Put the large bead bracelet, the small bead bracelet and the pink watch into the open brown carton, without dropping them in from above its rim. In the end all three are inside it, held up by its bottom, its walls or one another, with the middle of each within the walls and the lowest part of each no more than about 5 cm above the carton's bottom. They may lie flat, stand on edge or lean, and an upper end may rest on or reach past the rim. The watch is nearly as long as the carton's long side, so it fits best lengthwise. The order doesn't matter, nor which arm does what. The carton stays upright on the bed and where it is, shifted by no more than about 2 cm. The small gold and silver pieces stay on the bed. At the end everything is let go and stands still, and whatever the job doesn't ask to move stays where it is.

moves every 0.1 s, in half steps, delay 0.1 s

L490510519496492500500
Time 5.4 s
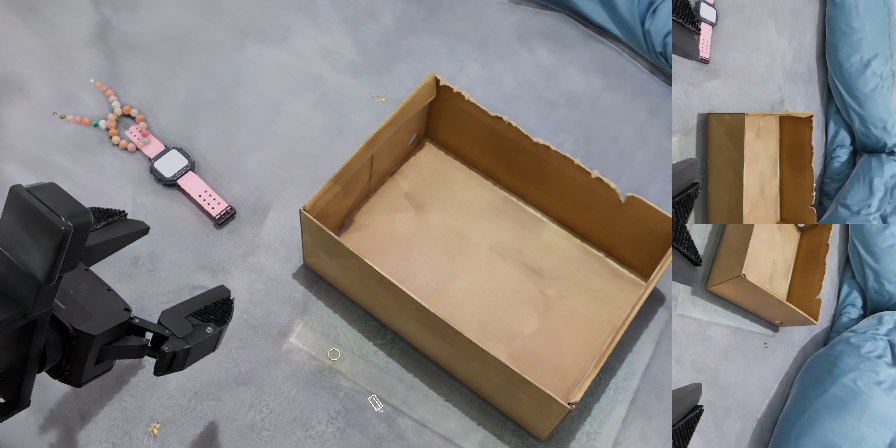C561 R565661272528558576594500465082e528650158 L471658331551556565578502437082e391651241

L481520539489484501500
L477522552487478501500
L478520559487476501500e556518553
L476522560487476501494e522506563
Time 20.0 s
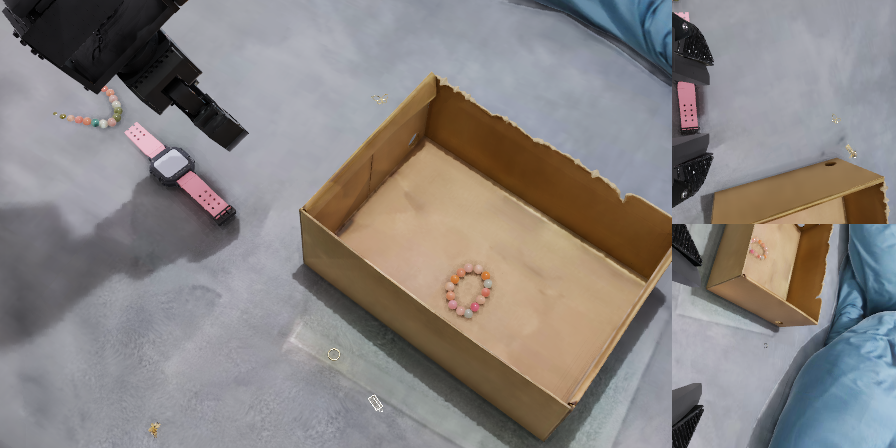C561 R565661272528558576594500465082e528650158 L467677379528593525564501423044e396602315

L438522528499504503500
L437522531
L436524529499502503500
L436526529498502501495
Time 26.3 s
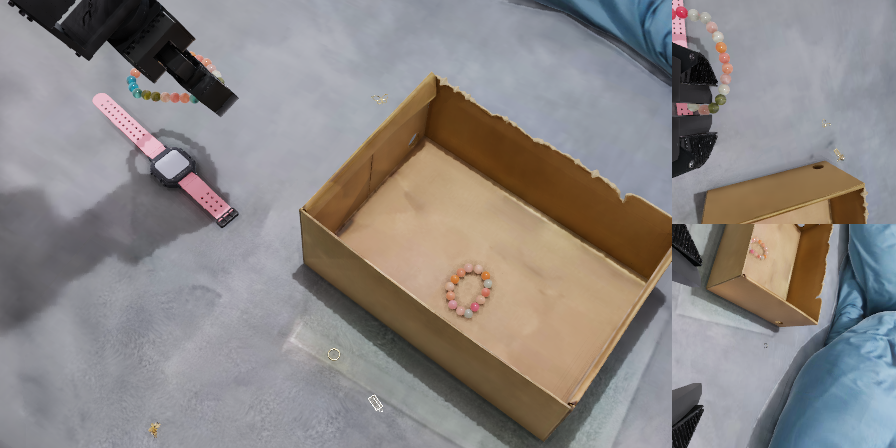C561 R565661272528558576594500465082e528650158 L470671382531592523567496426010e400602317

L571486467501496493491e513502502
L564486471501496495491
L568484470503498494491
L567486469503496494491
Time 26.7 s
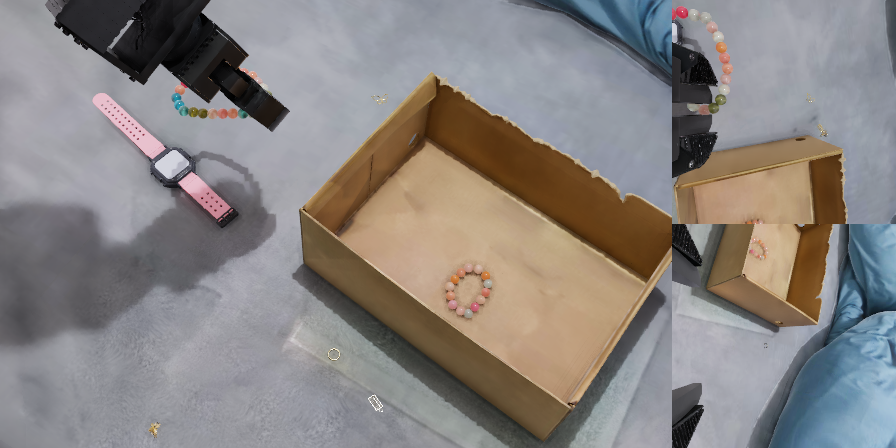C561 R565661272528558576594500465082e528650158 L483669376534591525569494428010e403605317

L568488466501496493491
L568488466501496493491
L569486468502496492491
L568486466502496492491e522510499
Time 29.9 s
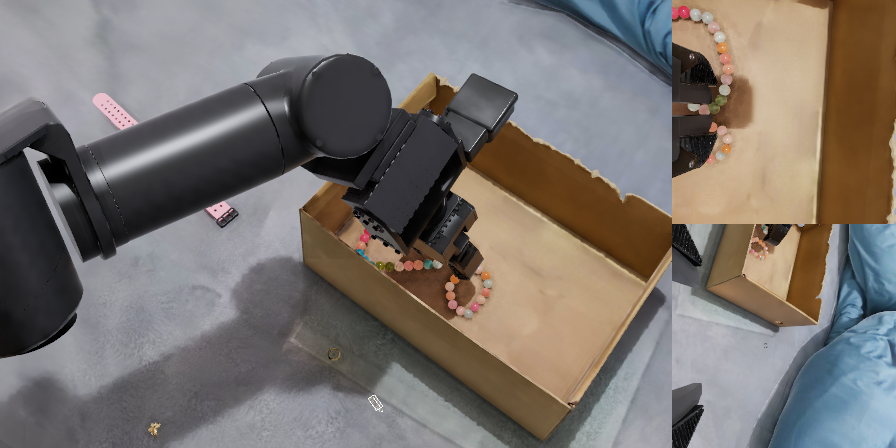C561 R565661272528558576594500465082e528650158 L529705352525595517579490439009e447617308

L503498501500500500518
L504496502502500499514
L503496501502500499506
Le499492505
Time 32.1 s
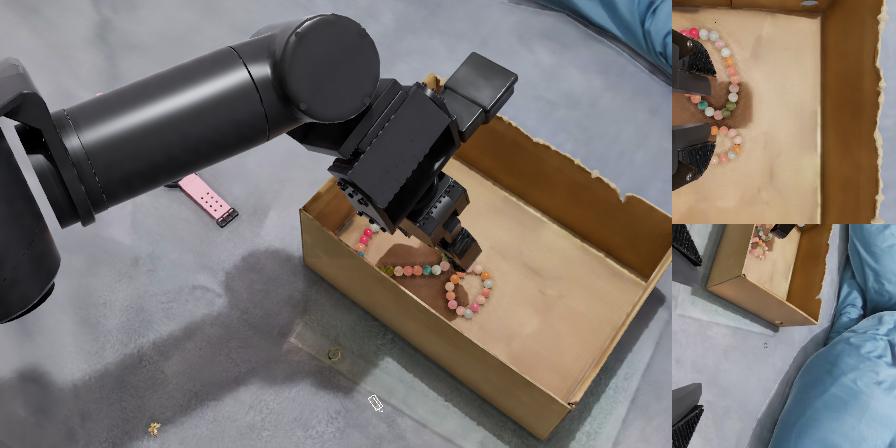C561 R565661272528558576594500465082e528650158 L526696353525596515572492431025e444612312

L472424520504536511500
L468430521506536510500
L465434520506536510500
L454446524504536511500
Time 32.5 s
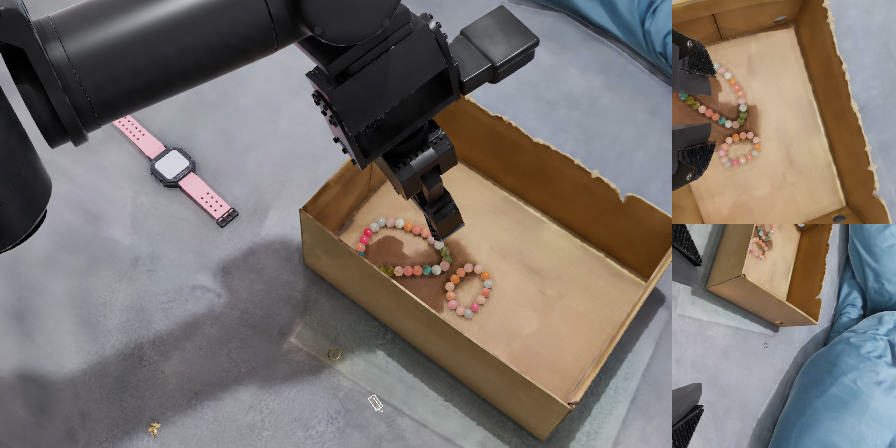C561 R565661272528558576594500465082e528650158 L521681355522597509551497414025e445598317

L450452526504538511500
L438466533505536513506
L432476534507534512506e461438516
L428486534506532510508e452448513
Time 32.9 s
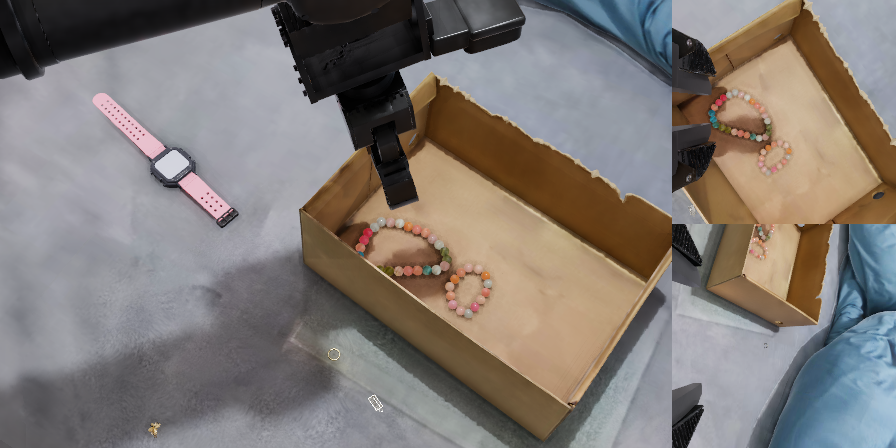C561 R565661272528558576594500465082e528650158 L511673359517598505526500404028e441587320

L423492535504530511506
L427502533504528511508
L430508531503528510506
L429514529502526508508
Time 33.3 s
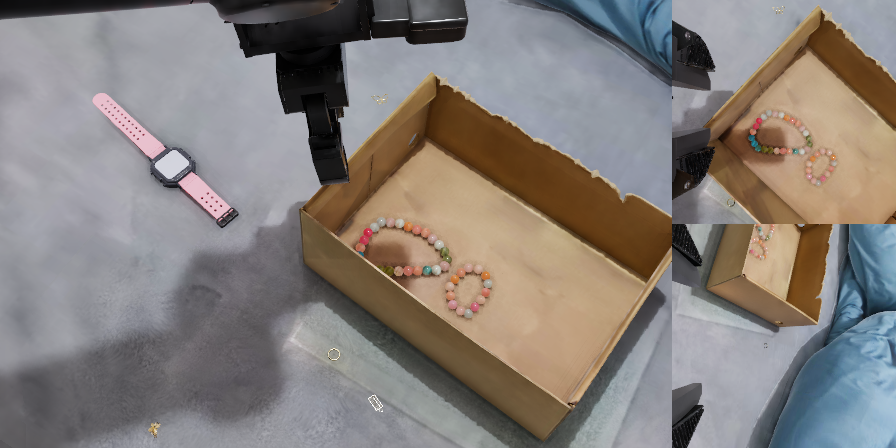C561 R565661272528558576594500465082e528650158 L497672365512599504504504400036e431579322

L429518529502522508506
L432522527502526508507
L436526525502530508505
L433528524501532511508
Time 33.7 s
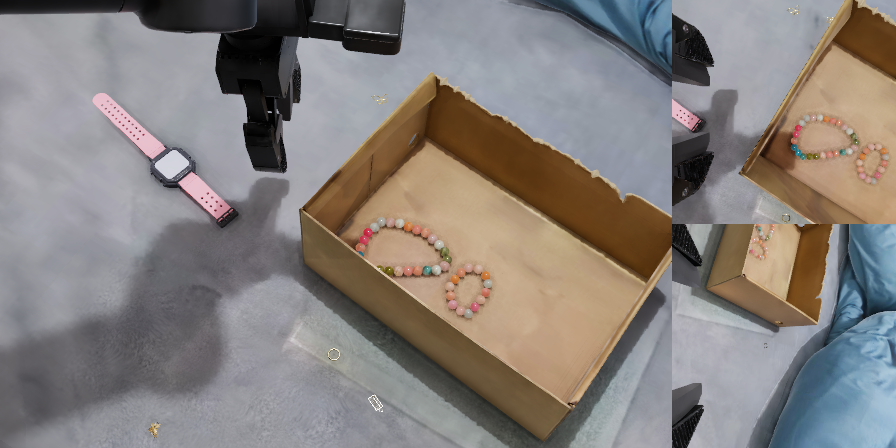C561 R565661272528558576594500465082e528650158 L484675371508600504484505401044e423577323

L435530523501532511506
L435532523501532511508
L435534523501530511506
L436536525502530508515e468524497
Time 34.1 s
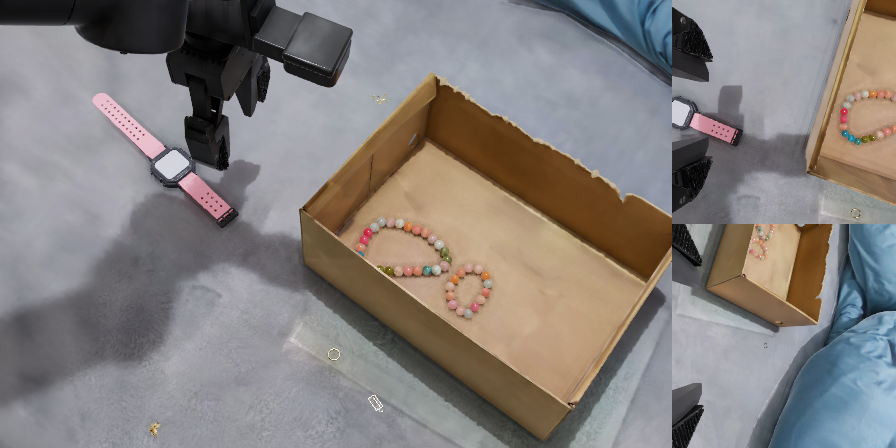C561 R565661272528558576594500465082e528650158 L472681376502600504459504409051e417578322

L438538524502530508513e469528499
L460526511499514505510
L467522507499512505500
L467524512500518504500
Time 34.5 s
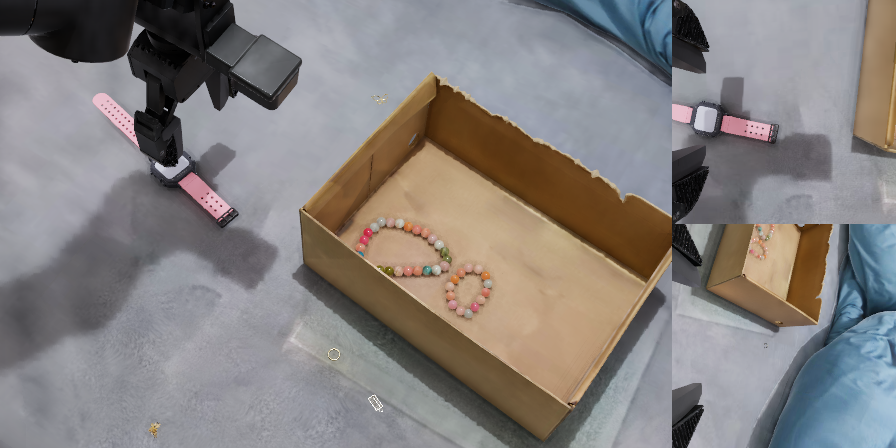C561 R565661272528558576594500465082e528650158 L462687380498600505444503417065e412582322

L460528511500516504500
L473518506500508504500
L480514505499506503500
L482516505499510503500
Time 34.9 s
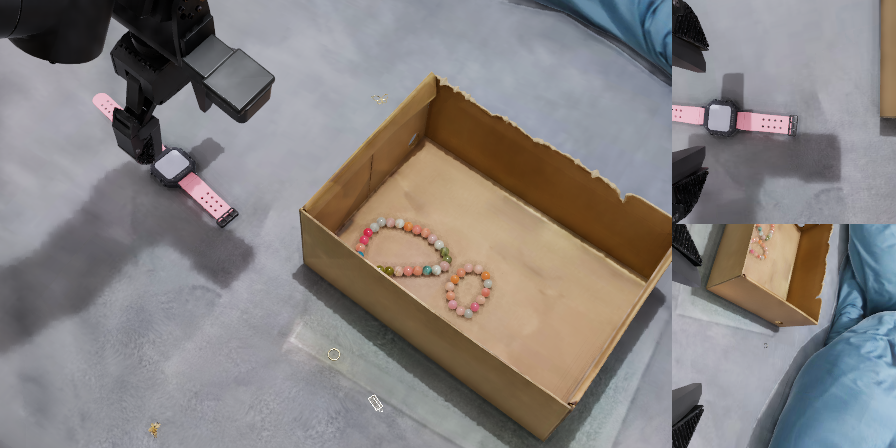C561 R565661272528558576594500465082e528650158 L457690383495600506436502423066e411583322

L478516506500508504500
L483514503499506503500
L488512502500506500500
L486512503501506502500
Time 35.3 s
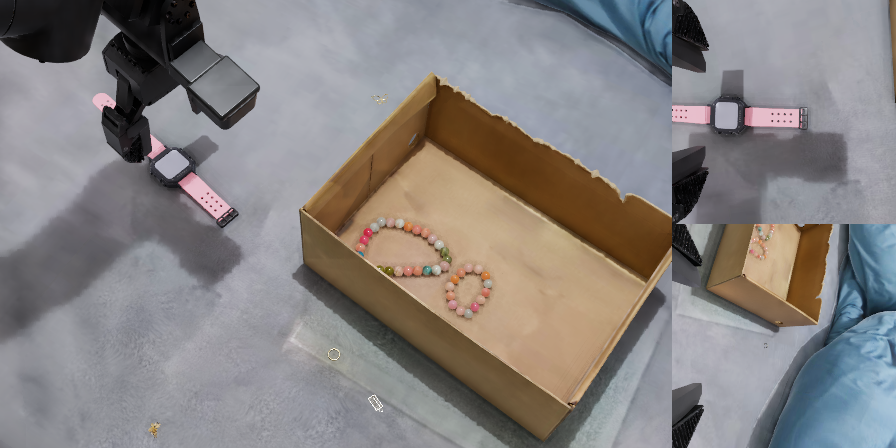C561 R565661272528558576594500465082e528650158 L454692384494600506432501427066e411584322

L485512502
L486510503501504502500
L489508501
L493506499
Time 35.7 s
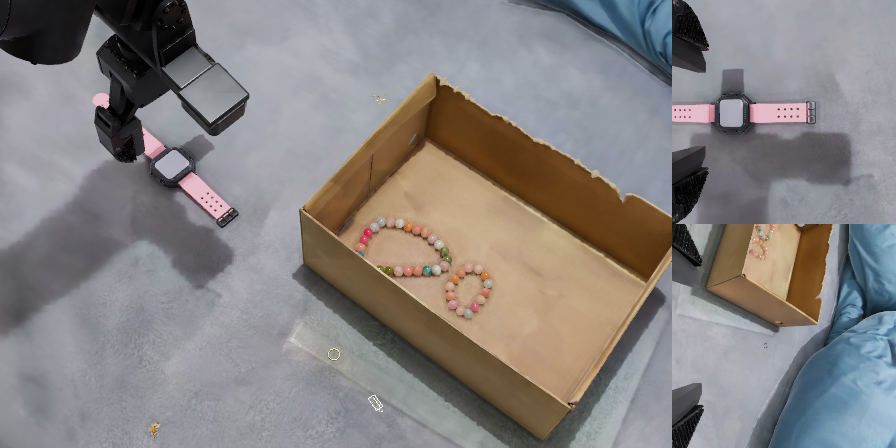C561 R565661272528558576594500465082e528650158 L451694385493599507429500429066e411585322

L497504499
L499504498
L499504498
L499504498
L499504498
L499504498
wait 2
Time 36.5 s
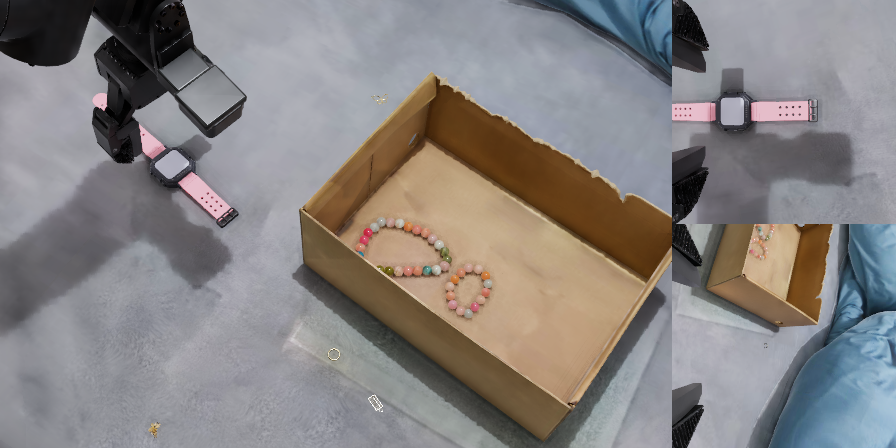C561 R565661272528558576594500465082e528650158 L451694385493599507429500430066e411586322

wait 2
L499518498
L499536498
L500550496498498501500
L500554496497496499500
L500544496
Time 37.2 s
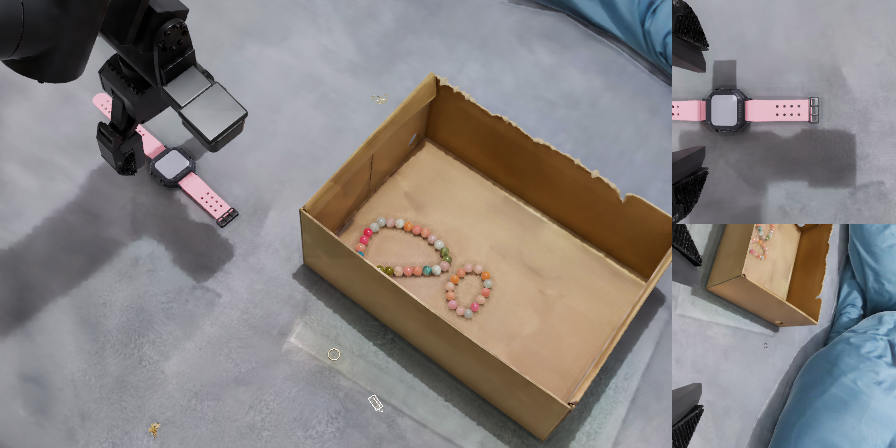C561 R565661272528558576594500465082e528650158 L450702385493599507430500429066e413590322

L500532496
L503526498
L504526500
L502516499500500500469
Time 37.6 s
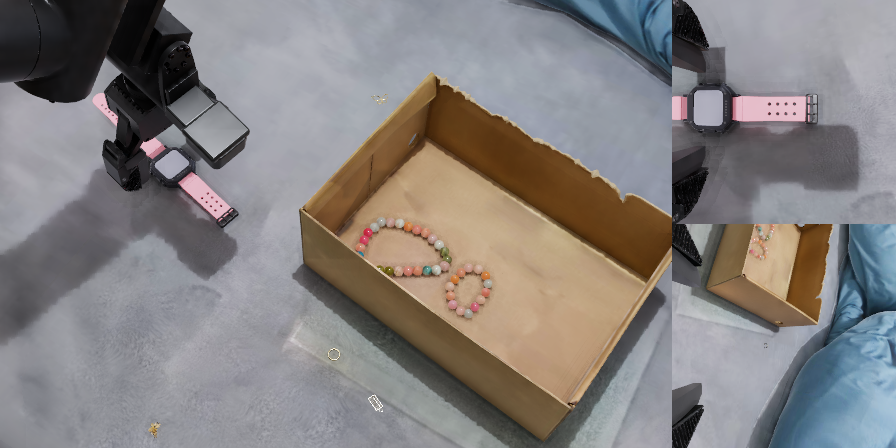C561 R565661272528558576594500465082e528650158 L450708385493600507431500428066e416595321

L503506498500500500469
L504500500500500500470
L503500501500500500484
L502500499500500500487
